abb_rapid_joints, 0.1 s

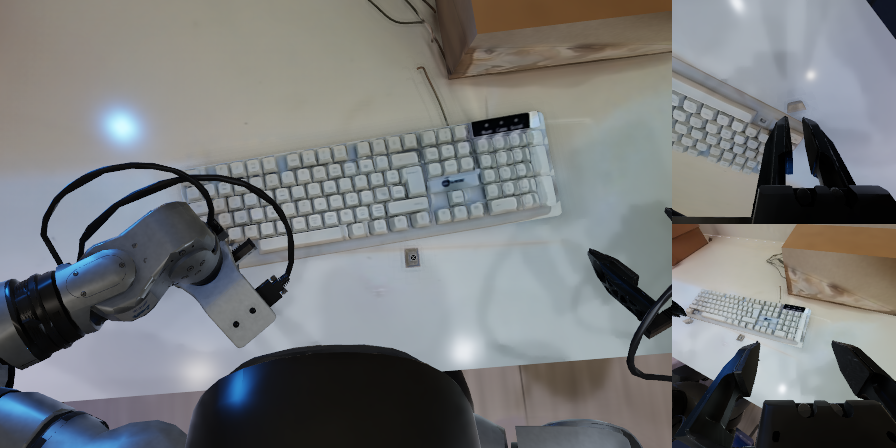R joints 20 -39 -69 -48 29 74 72, 170 -273 170, 73 35 -59, 40 -92 -6, 80. L joints -56 74 -64 -39 15 12 -79, 176 129 41, -8 -5 -100, -59 81 0, 15. Camera 105 7 689, 19 -1 -98, -7 -100 0
T_ROB_R: MoveAbsJ [20.4,-39.1,-68.8,-47.6,28.6,74.2,71.8], vmax, fine, tool0;
T_ROB_R: g_MoveTo 79.8;
T_ROB_L: MoveAbsJ [-55.6,73.9,-63.8,-38.5,14.8,12.5,-78.6], vmax, fine, tool0;
T_ROB_L: g_MoveTo 14.6;

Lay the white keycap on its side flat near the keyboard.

T_ROB_L: MoveAbsJ [-54.6,73.2,-65.0,-43.7,18.6,23.9,-79.5], vmax, fine, tool0;
T_ROB_L: g_MoveTo 30.8;
